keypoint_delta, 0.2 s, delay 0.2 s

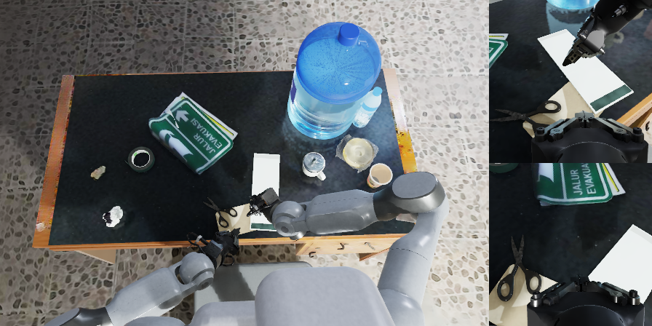R 20 1328 381, -36 83 44, 77 0 63, 0. L -20 1321 265, 41 70 59, 82 0 -57, 0. Camera 1381, 0 93 36, 100 0 0

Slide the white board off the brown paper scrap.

R492527508500500500500500500 L500500500500500500500500500
